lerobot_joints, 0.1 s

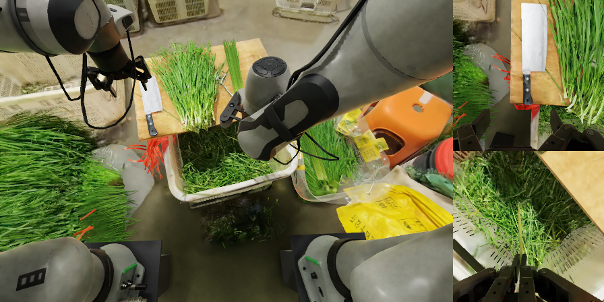R joints 13 15 12 -149 -11 162 -25, 376 -106 24, -1 0 -100, 87 -50 -1, 5. L joints 18 -2 -25 -138 -1 136 -21, 482 255 186, 0 0 -100, 26 -96 0, 84. Camera 59 0 699, 40 -4 -92, -4 -100 2
{"right_j1.pos": 13.5, "right_j2.pos": 14.7, "right_j3.pos": 11.8, "right_j4.pos": -149.5, "right_j5.pos": -10.6, "right_j6.pos": 162.5, "right_j7.pos": -25.1, "right_grip.pos": 6, "left_j1.pos": 18.3, "left_j2.pos": -2.1, "left_j3.pos": -24.5, "left_j4.pos": -138.2, "left_j5.pos": -1.4, "left_j6.pos": 135.5, "left_j7.pos": -20.8, "left_grip.pos": 96}

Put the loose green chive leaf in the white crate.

{"right_j1.pos": 20.3, "right_j2.pos": 33.2, "right_j3.pos": 3.2, "right_j4.pos": -142.6, "right_j5.pos": -17.4, "right_j6.pos": 175.0, "right_j7.pos": -20.6, "right_grip.pos": 0, "left_j1.pos": 18.3, "left_j2.pos": -2.1, "left_j3.pos": -24.5, "left_j4.pos": -138.2, "left_j5.pos": -1.4, "left_j6.pos": 135.5, "left_j7.pos": -20.8, "left_grip.pos": 96}
